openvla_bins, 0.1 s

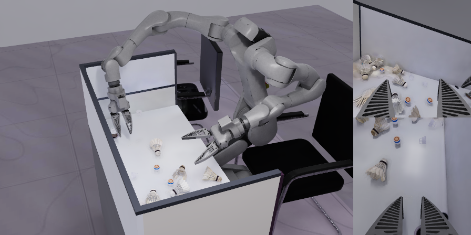R -255 74 1928, 16 94 30, -90 27 -35, 46. L 56 135 1633, -90 44 -5, -39 -74 54, 119. Camera 1231, 0 -83 -56

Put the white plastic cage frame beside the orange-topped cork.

121 123 138 136 129 134 98 128 128 128 128 128 128 252
